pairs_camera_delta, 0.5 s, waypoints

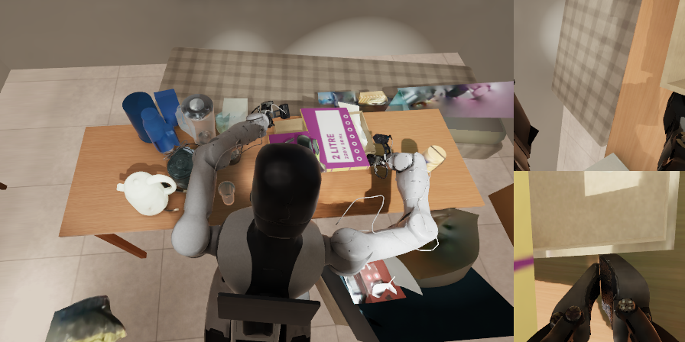R 545 -57 1369, -36 -10 93, 93 4 37, 0. L 71 -298 1419, 31 -41 86, 23 91 35, 106. Camera 1203, 2 -46 -89

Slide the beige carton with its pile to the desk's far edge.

R: position x=+1 y=-4 z=+3 rotation rx=+0.0 ry=+0.2 rz=+0.5 grip=+1 | L: position x=+0 y=-10 z=+7 rotation rx=+1.4 ry=+0.0 rz=-0.7
